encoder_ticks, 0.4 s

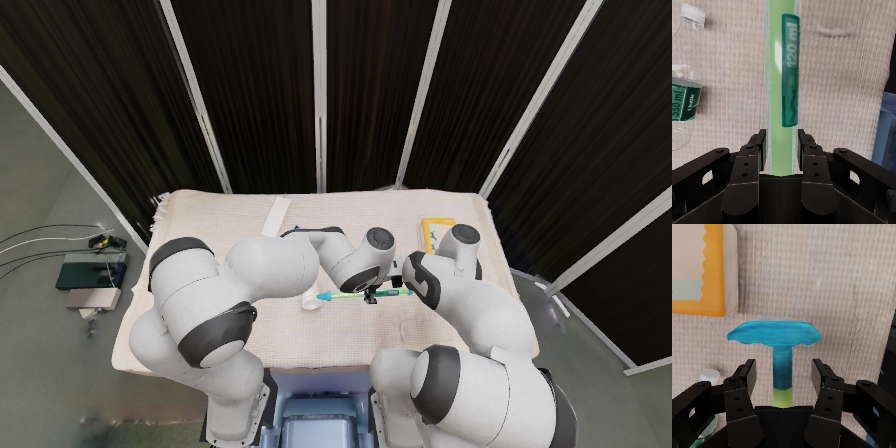R joints -6 -30 -12 -169 -9 140 27, 305 -338 160, 1 0 -100, -99 -14 0, 50. L joints -14 -3 -40 -142 -2 140 -16, 276 -129 161, 1 0 -100, -99 -14 -1, 25. Camera -174 -37 1191, 57 2 -82, 6 -100 2
1979,1708,1910,125,1945,3636,2356,50,1886,2015,1592,431,2024,3638,1871,25

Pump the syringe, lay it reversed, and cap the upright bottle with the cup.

1979,1708,1910,126,1945,3636,2356,46,1886,2017,1592,429,2024,3642,1872,0
